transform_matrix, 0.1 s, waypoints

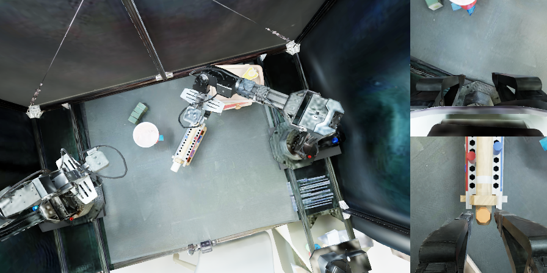R 191 -103 159, -40 25 -88, 61 79 -6, 21. L 74 279 253, 4 -9 -99, -92 -39 0, 39. Camera 41 -83 1002, 9 -3 -100, -25 -97 0
right matrix: -0.677 0.615 -0.405 0.191 0.564 0.786 0.252 -0.103 0.473 -0.058 -0.879 0.159; gripper: 0.021
left matrix: 0.388 -0.921 0.043 0.074 -0.916 -0.390 -0.094 0.279 0.103 -0.003 -0.995 0.253; gripper: 0.039

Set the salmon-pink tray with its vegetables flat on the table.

right matrix: -0.677 0.613 -0.406 0.200 0.562 0.788 0.253 -0.105 0.475 -0.057 -0.878 0.179; gripper: 0.020
left matrix: 0.389 -0.920 0.045 0.074 -0.916 -0.392 -0.090 0.279 0.101 -0.006 -0.995 0.253; gripper: 0.040
